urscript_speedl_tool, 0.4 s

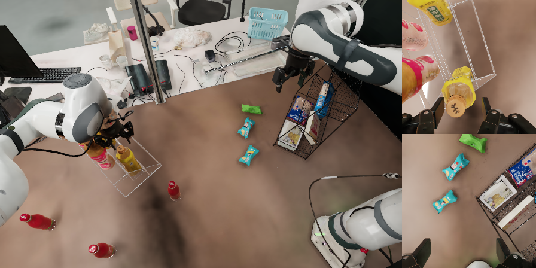R 341 614 592, 7 99 -13, 95 -3 31, 88. L -314 744 419, 1 100 2, 87 -2 48, 56. Camera 1047, 0 85 53, 100 0 0

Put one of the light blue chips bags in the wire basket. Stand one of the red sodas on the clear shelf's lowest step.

speedl(in_tool([0.056, -0.020, 0.097, 0.04, 0.06, 0.30]), a=5) # right
rq_move(0) # right
speedl(in_tool([-0.064, 0.047, -0.003, 0.00, 0.00, 0.41]), a=5) # left
rq_move(93) # left
